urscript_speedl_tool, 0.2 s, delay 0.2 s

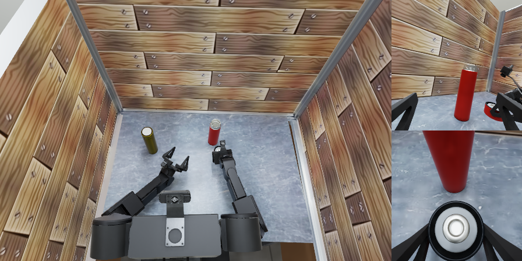R 157 1223 591, -14 68 72, 99 3 17, 65. L -67 1150 549, 51 -42 75, 77 -17 -62, 100. Camera 1311, 1 86 52, 100 -1 0

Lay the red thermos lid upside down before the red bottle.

speedl(in_tool([-0.077, 0.008, 0.077, -0.01, -0.02, 0.00]), a=5) # right
rq_move(194) # right
speedl(in_tool([-0.001, -0.108, -0.054, 0.63, -0.21, 0.27]), a=5) # left
rq_move(1) # left
